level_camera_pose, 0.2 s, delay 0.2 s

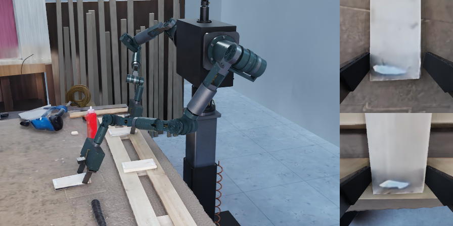R -221 835 2024, -23 97 -6, -29 -1 96, 80. L -388 854 1521, -41 90 -12, -43 -8 90, 80. Base. Head 0 55. Camera 878, 0 34 94, 100 0 0
R445709756477597494471499596080 L403713630459590488457492590080 B500500500 E500500

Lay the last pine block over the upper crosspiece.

R442706755477597494471499596080 L403714631462591481456500590063 E500499
